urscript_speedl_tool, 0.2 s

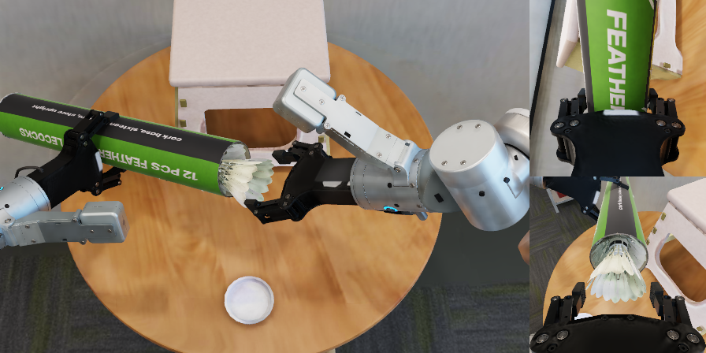R 5 633 356, -69 63 35, 45 -1 89, 64. L -205 707 455, 53 36 77, 10 87 -47, 67. Camera 859, 0 87 50, 100 1 0

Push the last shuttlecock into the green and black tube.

speedl(in_tool([-0.021, 0.003, -0.059, -0.01, 0.01, -0.01]), a=5) # right
rq_move(166) # right
speedl(in_tool([0.000, 0.000, 0.000, 0.00, 0.00, 0.00]), a=5) # left
rq_move(162) # left
